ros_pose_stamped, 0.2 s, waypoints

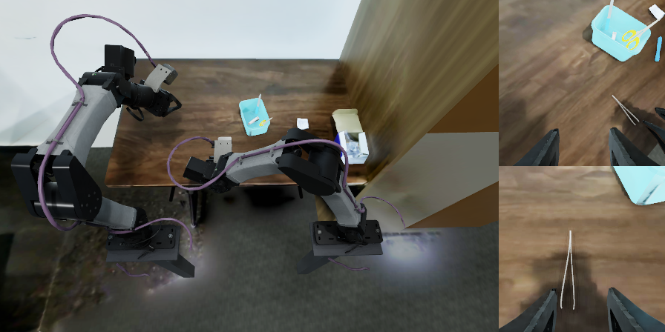R 249 63 60, 75 -3 -66, -2 -100 3, 35. L 344 204 242, 44 -51 -74, -65 -75 13, 34. Camera -197 1 867, 46 -2 -89, -3 -100 1
right_pose: {position: {x: 0.2491, y: 0.0627, z: 0.0596}, orientation: {x: 0.910, y: -0.002, z: 0.415, w: 0.017}}
right_gripper: {position: 0.0348}
left_pose: {position: {x: 0.3436, y: 0.2039, z: 0.2415}, orientation: {x: 0.881, y: -0.305, z: 0.311, w: 0.183}}
left_gripper: {position: 0.0335}

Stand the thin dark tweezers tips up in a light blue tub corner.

right_pose: {position: {x: 0.2542, y: 0.0721, z: 0.0470}, orientation: {x: 0.895, y: -0.019, z: 0.445, w: 0.010}}
right_gripper: {position: 0.0360}
left_pose: {position: {x: 0.3151, y: 0.2938, z: 0.2485}, orientation: {x: 0.954, y: -0.118, z: 0.267, w: 0.074}}
left_gripper: {position: 0.0338}
